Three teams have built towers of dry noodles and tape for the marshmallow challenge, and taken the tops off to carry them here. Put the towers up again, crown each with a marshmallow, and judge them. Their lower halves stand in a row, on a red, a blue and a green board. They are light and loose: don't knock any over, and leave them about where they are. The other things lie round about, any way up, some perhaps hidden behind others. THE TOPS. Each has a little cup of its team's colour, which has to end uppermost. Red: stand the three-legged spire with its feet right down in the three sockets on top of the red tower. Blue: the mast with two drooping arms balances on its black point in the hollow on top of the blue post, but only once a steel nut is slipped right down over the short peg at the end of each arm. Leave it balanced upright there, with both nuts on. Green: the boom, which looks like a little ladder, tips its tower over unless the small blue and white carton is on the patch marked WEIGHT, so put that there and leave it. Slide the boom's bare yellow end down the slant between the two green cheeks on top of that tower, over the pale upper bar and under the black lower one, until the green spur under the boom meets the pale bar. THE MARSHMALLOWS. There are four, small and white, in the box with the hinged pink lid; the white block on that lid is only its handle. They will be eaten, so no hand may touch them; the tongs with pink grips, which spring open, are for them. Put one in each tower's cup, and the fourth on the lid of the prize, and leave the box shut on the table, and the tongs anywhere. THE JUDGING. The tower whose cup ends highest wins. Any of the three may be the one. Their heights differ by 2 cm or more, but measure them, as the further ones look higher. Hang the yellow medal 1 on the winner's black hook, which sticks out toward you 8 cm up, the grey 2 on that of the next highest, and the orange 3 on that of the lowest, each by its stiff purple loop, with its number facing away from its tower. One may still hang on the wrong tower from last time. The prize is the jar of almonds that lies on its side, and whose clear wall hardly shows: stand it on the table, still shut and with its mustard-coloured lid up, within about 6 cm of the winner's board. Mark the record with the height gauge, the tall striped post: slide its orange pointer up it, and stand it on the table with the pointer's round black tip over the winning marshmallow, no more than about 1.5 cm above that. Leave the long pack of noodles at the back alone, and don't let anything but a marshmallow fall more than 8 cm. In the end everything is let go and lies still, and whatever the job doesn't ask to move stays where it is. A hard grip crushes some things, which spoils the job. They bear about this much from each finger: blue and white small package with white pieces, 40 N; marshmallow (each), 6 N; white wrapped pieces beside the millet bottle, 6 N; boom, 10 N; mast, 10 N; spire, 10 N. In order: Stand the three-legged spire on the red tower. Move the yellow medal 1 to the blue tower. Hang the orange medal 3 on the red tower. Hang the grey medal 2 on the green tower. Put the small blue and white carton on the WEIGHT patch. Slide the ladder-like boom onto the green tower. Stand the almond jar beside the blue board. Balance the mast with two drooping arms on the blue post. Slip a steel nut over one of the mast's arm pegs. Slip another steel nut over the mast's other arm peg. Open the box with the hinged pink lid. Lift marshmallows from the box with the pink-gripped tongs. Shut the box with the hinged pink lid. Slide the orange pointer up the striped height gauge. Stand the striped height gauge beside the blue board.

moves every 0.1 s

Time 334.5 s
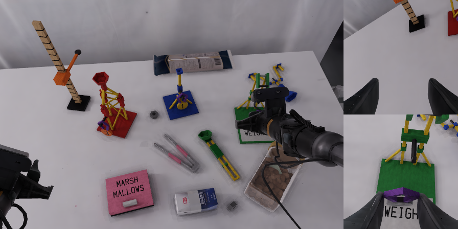C555 R554660355497571570600499504034 L414631310484556581589544487048

R512505526500508500500 L518505479487497466500
R507501518501504499500 L525499486493501470500
R506500511501503499500 L526493491497503473500
R505499506 L522490496500504480500
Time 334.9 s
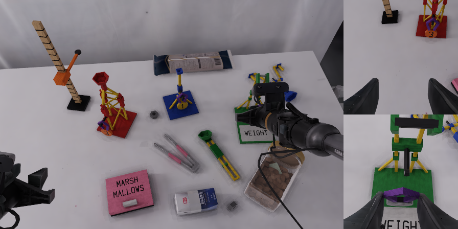C555 R555661360499572570600501500034 L422631306504564577599510486048

R505498505 L517488498502504484500
R505498505 L510490500502503491500
R505498505 L504494500502501496500
R505498505 L500496501
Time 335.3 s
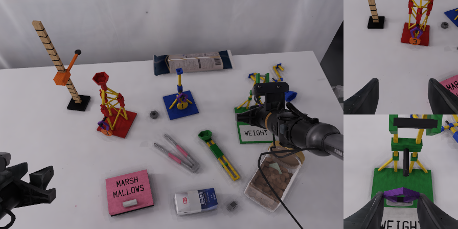C555 R555661360499571570600501500034 L426629305513561578599499484048

R505498505 L498498501
R505498504 L498499500
R505498504 L498499500
R505499504 L498499500
R504499504 L498499500
R505498504 L498499500
R504499504 L498499500
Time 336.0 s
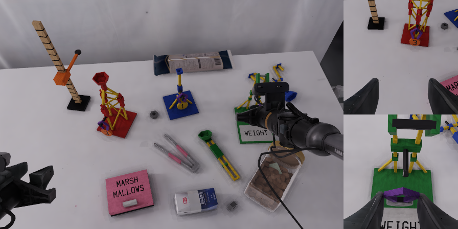C555 R555661360499571570600501500034 L426629305513561578599500484048

R504499504 L498499500
R505499504 L498499500
R504499504
R504499504
R504499504
R504499504
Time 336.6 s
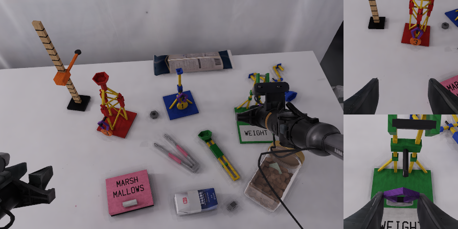C555 R555661360499571570600501500034 L425629305513561578599500484048

R504499504
R507497509501501496500
R509496515502502495500
R509496519502501495500
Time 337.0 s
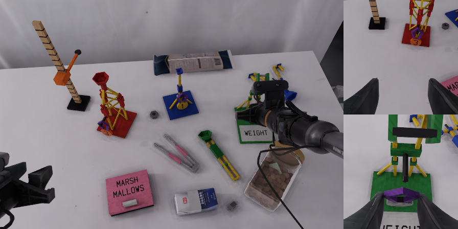C555 R555661362500571571600500500034 L425629305513561579599500484048

R508497520502502497500
R507498519501501497500
R506498519
R505499514
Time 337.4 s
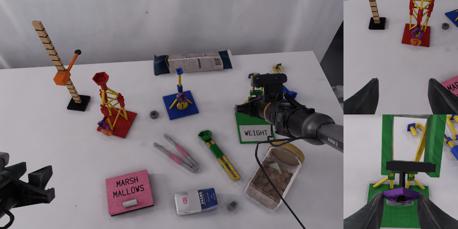C555 R556660367501570571600499500034 L425629305513561579599500484048

R504502510
R504504508
R505506507
R505505506
